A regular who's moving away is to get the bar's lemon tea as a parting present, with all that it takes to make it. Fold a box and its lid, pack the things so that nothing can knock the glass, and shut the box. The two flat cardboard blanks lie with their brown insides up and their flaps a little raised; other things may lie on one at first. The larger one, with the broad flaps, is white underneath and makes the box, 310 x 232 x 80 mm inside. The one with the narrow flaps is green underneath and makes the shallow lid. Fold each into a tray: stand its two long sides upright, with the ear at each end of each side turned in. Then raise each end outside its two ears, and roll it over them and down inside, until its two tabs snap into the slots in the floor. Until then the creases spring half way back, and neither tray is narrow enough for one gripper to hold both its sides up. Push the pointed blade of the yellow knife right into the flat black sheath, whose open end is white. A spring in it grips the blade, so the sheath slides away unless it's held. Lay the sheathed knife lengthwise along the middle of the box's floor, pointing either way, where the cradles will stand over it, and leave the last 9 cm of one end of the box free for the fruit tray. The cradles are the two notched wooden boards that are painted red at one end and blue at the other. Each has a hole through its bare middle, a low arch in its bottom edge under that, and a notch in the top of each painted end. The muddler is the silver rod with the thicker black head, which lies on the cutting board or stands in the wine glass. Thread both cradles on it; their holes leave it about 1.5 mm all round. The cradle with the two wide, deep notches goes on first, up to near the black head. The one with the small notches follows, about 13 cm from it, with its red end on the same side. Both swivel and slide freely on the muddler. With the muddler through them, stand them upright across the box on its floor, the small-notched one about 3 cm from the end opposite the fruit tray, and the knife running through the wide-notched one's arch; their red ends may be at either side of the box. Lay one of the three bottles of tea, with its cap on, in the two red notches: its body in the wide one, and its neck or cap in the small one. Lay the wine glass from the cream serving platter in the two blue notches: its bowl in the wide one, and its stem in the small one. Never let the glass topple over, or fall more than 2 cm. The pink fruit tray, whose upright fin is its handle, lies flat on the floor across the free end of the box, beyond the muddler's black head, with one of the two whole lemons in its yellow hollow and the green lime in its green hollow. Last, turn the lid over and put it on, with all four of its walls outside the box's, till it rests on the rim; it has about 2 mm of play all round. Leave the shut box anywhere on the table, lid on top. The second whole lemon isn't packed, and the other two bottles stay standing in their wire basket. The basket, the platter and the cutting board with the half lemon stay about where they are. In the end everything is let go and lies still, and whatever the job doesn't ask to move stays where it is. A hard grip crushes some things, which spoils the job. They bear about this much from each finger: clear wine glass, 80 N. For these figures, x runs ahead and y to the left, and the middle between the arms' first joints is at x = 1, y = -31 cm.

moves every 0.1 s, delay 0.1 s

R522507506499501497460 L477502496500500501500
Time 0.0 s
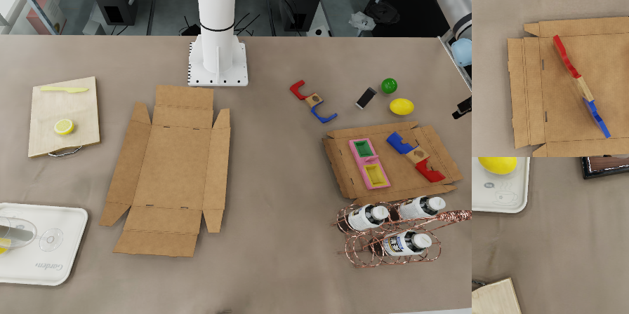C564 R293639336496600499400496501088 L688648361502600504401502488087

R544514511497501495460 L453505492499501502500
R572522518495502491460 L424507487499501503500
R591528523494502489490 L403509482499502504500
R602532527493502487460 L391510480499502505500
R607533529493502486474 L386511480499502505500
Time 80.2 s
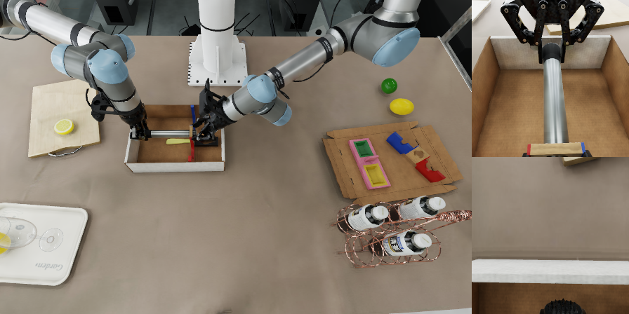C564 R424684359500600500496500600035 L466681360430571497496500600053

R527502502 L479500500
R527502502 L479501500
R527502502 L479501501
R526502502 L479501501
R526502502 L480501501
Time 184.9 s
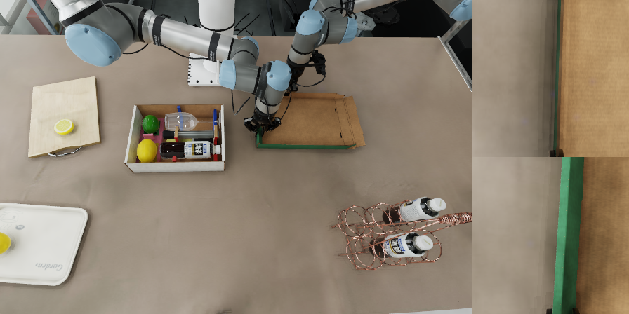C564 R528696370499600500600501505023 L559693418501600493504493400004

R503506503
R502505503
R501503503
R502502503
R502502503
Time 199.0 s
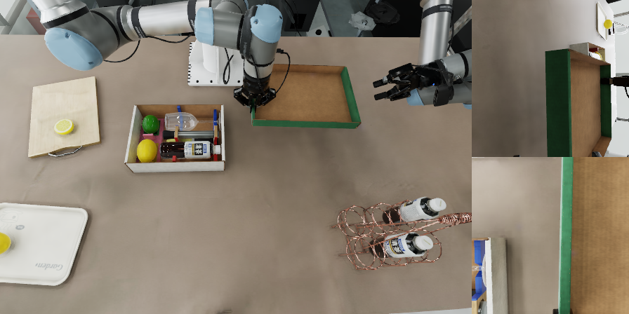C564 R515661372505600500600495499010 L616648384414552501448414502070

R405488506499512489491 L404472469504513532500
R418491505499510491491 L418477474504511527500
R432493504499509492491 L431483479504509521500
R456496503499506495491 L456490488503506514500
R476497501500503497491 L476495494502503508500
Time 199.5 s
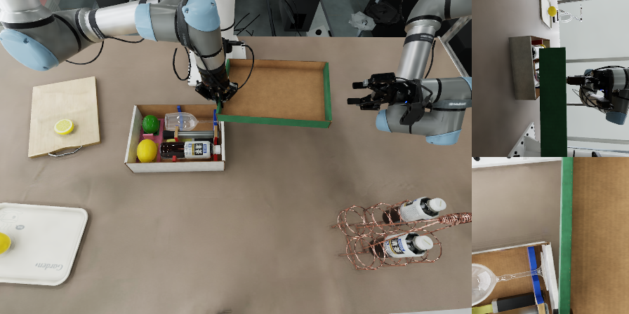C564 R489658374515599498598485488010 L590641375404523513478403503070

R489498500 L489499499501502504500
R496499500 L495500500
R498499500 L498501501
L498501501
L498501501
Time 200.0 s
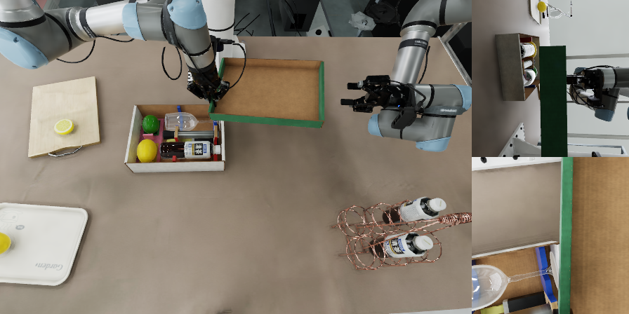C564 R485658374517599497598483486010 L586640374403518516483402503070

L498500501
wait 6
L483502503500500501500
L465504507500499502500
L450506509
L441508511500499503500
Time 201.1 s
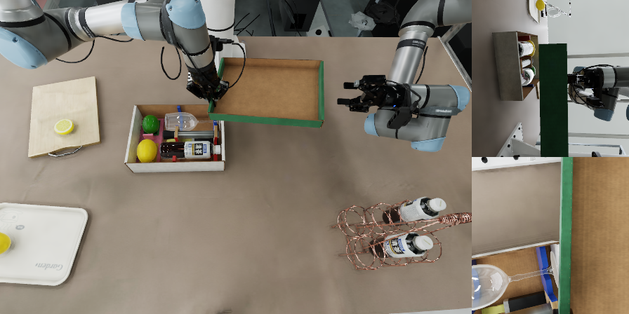C564 R485657374517599497598483486010 L582640375403516516484401503070

L447507509
L455507508
L471505505
L484504503
L492502501
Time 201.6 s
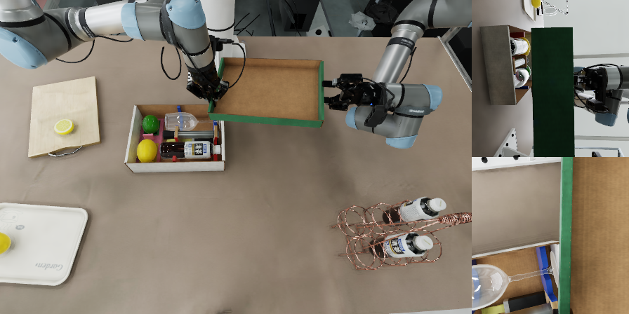C564 R485657374517599497598483486010 L567642378402514515486401502070

L497501500
hold
hold
hold
L500501500500500499460
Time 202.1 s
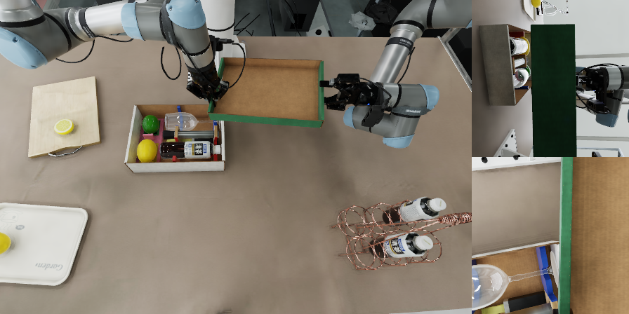C564 R485657374517599497598483486010 L566642378402514515486401502070

L501501500500500499460
L501501500500500499460
hold
L501500500500500500460
L501500500500500500460
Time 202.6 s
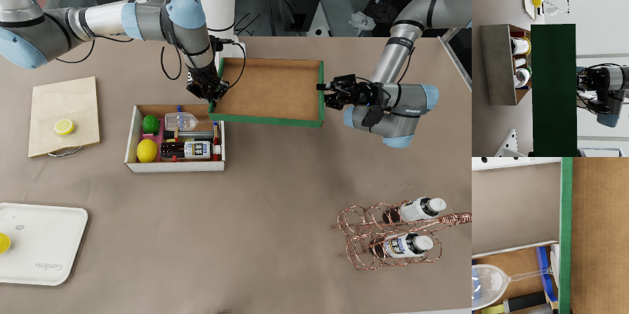C564 R485657374517599497598483486010 L566642378402515515485401502040

L501500500500500500462
L501500500500500500462
L501500500500500500462
R499496500500501500526
R498493500500502500526
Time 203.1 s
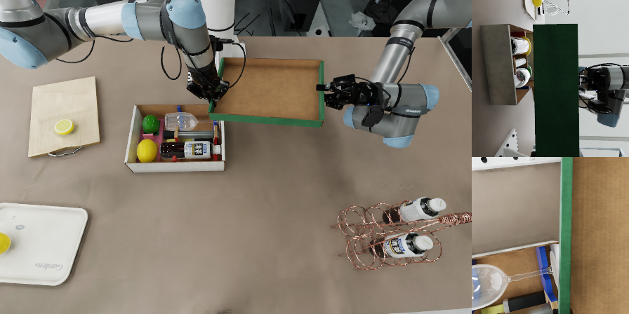C564 R485657374517599497598483486010 L566642378402515515485401503038

R495477500500507500526
R492462500500511500526
R487450499499517500514
R483443498499522500500
R471453496499532500500
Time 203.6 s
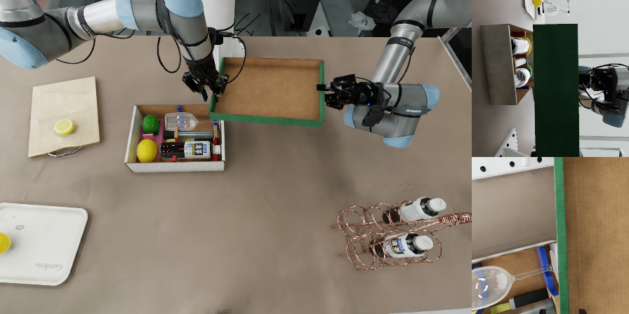C564 R483650374516599496596483478036 L566642378402515515485401503038

R461465494500540500500
R446476491500550500500 L500499499497500501490
R434484489500557499500 L500497499495500501490
R422488487502559498500 L500492497483500504490
R413489485503558496500 L501487495472500507490
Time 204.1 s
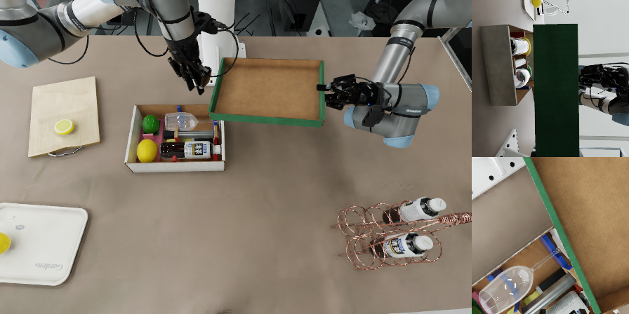C564 R470640372513599490578483439036 L566642378402515515486401504038

R404493484507547493500 L500479492454500511490
R398497483509536489500 L499474490439501514490
R396500483511525487500 L490472488426502514490
R395502484511518485500 L481471486418502513490
R396503484511515484500 L466475485414501508490
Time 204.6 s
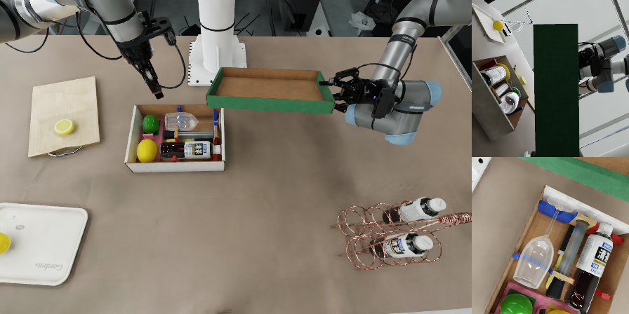C564 R442639367515598490541485410036 L566637376401510510497414551038

R396503485511515484500 L453479484413500505490
R396502485511515484500 L443483485413500502490
R396503485511516485500 L436486485411500501490
R397503485511516485500 L424492485409503499490
R397503485511516485500 L414497485406504496490
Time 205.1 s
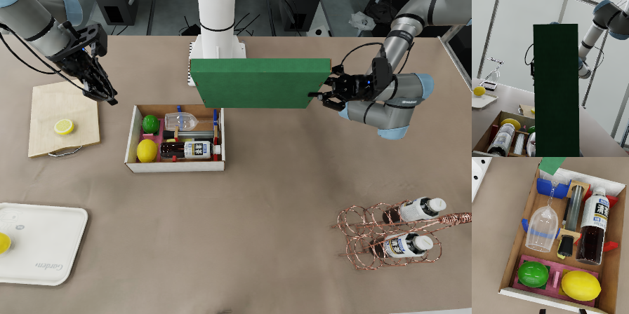C564 R411640362531595498524490403036 L554631371400509503501478598038

R404503486510515486500 L402502484404506494490
R409503488509514487500 L393506484402507492490
R426503491507511489500 L385509484404509490490
R440502493506509491500 L378511485404510489490
R460501496504506494500 L371514485411512488490
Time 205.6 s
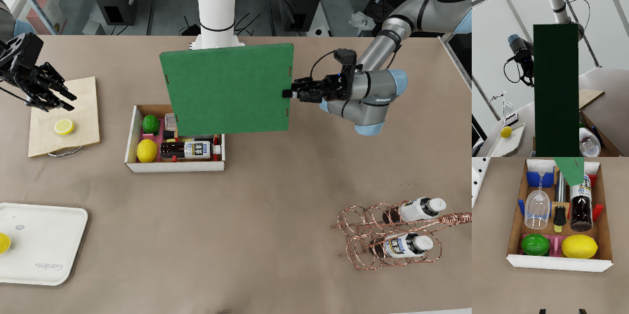C564 R384641358544590502508498400036 L533631367401513498505552585038

R475500497503504496500 L366516486418514486490
R489500499501502499500 L370516487427514486490
R497500500 L376516488436514486490
L397518491449512488490
L419519494461509490490
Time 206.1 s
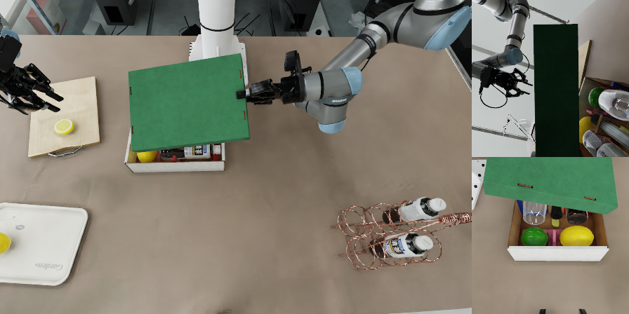C564 R376642357547588502504500400036 L500635363403523496521594528038

R502499501 L447525497475506494490
L467532499485504496490
L484527500493502498490
L495520501498501499490
L499511502
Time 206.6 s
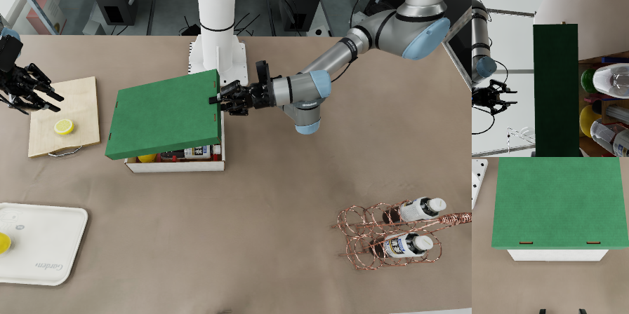C564 R377642357547588502504500400036 L484643361404528495528596501038

L500506502
L500502502
L499501502
hold
hold
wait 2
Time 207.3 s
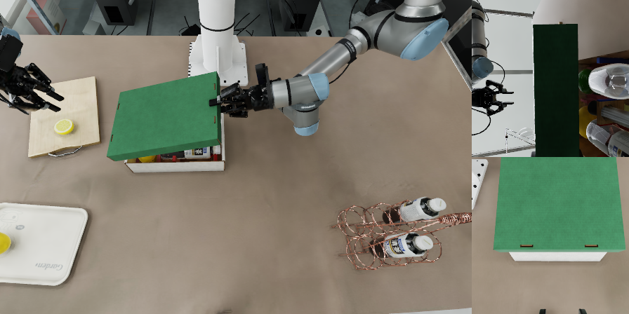C564 R377642357547588502504500400036 L484645361404528496528596501038

hold
hold
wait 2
R511519500500500500535 L500512498
R522538501500499500535 L501524498
R537561502500499500535 L501530498
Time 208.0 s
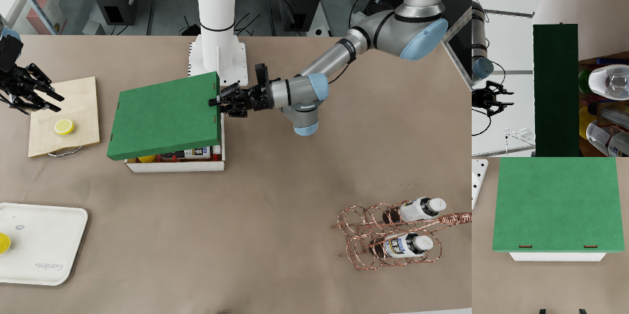C564 R377643357547588502504500400036 L484646362404528496528596501038

R547578503500499500534 L501531498
R553586503500500500519 L500529499
R556590504 L500527500
R553585504 L500525500
R550579504 L500524500
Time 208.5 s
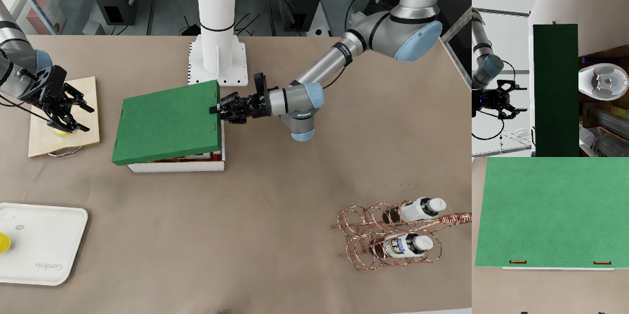C564 R392668357546589502504500400070 L484655361404528496528596501038

R541562504 L500519500
R533547504 L500513500
R521530503 L500508500
R511517502 L500504500
R505509501 L501502500
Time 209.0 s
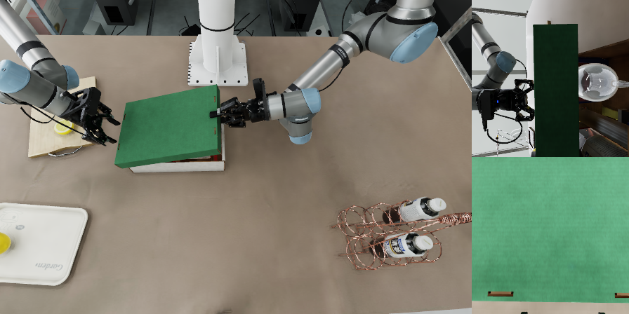C564 R401683358547588502504500400070 L484659361404528496528596501038

R502504501
R502502500
hold
hold
hold
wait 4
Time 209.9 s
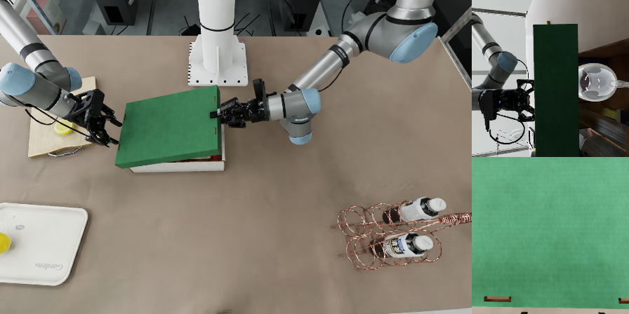C564 R403684358547588502504500400070 L484660361404528496528596501038

hold
R500500500 L500501500500500500522
R501501501 L501501501500500500522
R505501501 L502504503500500499522
R509500501 L504506504501500498522
R511500501 L505513504500500495520
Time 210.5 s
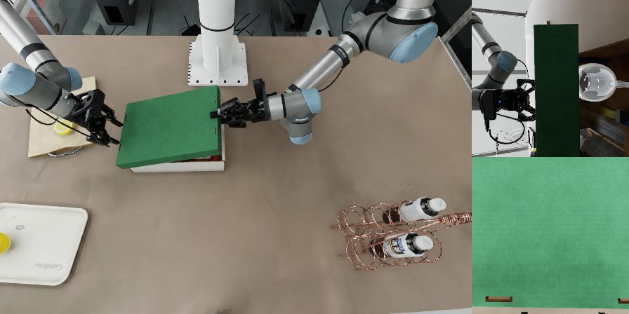C564 R403684358547588502504500400070 L484660361404528496528596501047

R512499500 L506518503501500493505
R511499500 L509522502501500489500
R510499500 L511525502501500486500
R508499500 L513523502501500486500
R507499501 L514521501500500487500
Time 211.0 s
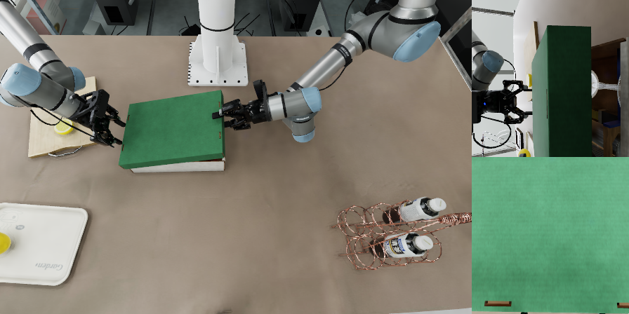C564 R406685358546589502504500400070 L487665362407537496537593502060

R506499501 L514518501500500489500
R506499501 L514516500500500492500
R505499500 L512514500500500494500
R505499500 L510513499500500496500
R504499500 L506512499
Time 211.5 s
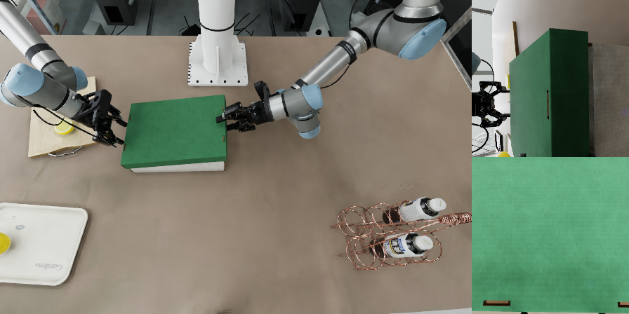C564 R407685359546589502504500400070 L491671363412546496546589502060

R503498500 L503512499500500500500
R502498500 L502515499
R502498500 L500516499
R500499500 L498519500
R499499500 L498522500
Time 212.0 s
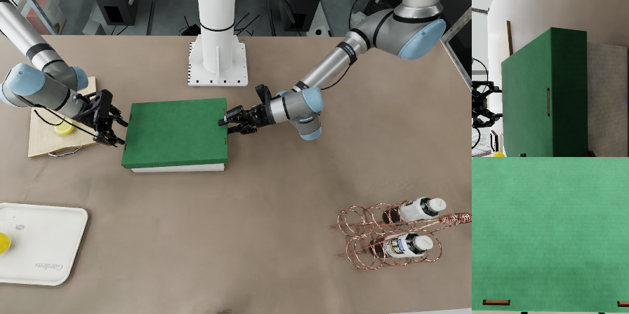C564 R408685359546589502504500400070 L492675362412547496547588502060

R496499500 L498525501
R493499500 L499526501
R492499500 L499521501
R492500499 L500515501
R494500499 L499509501
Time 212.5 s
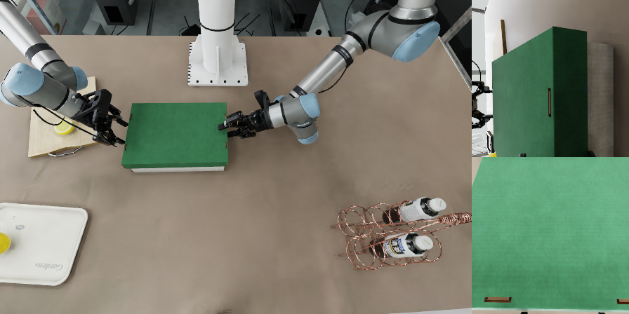C564 R407684359547588502504500400070 L492682362412547496547588503060

R495500499 L499505500
R496501500 L499503500
R496501500
R497501500
R498501500
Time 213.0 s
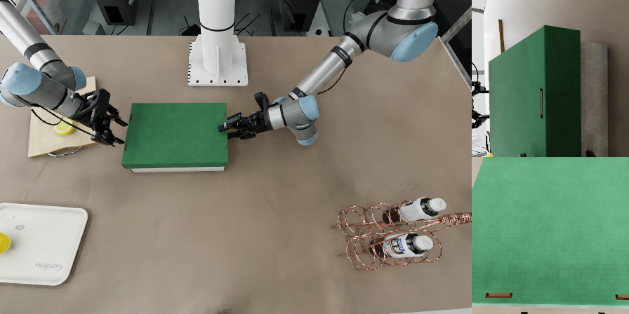C564 R406684359547588502504500400070 L492684362412547496547588503060

hold
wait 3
R490480499 L522493501
R480461499 L545488502
R468437498 L565472503
R459420498 L579457502
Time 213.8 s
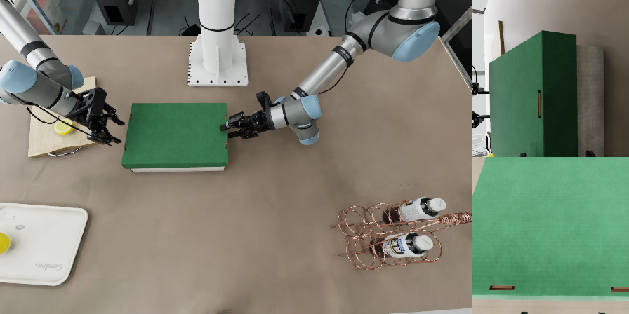C564 R403679358546589502504500400070 L498682363412547496547588502060

R457416498 L580444503
R457417499 L578434503
R465431500 L565440502
R473444500 L553449502
R484465501 L534467501
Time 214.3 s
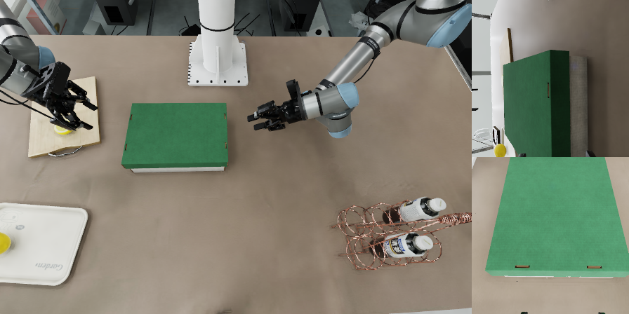C564 R391658358546589502504500400070 L518667363412547496547588502060

R492481501 L519482500
R497491501 L509492500
R500497501 L504497499
L503499499
L502499499
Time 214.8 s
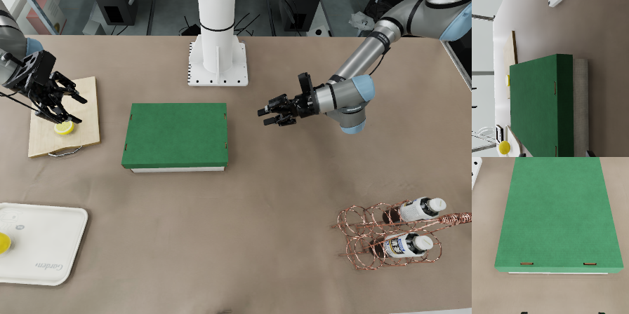C564 R388651358547588502504500400070 L524661364412547496547588502060

L502499499
L502499499
L502499499
hold
hold
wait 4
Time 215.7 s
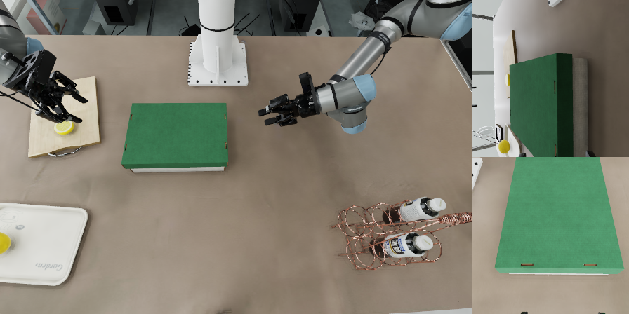C564 R389651358547588502504500400070 L525661363412547496547588503060

hold
hold
hold
hold
hold
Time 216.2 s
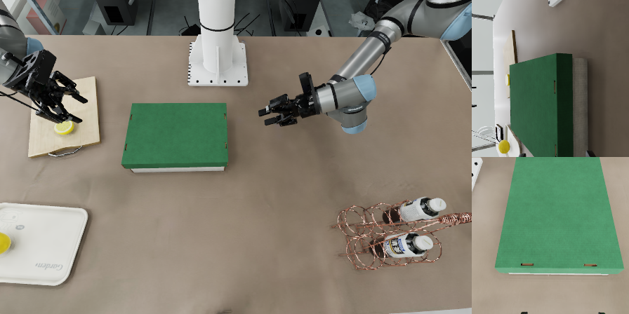C564 R389651358547588502504500400070 L525661363412547496547588503060

hold
hold
hold
hold
hold
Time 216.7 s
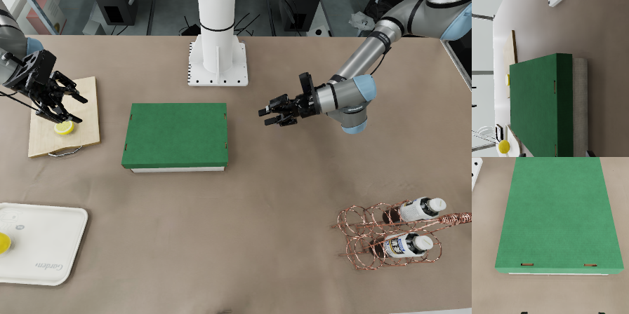C564 R389651358547588502504500400070 L525661363412547496547588503060

done
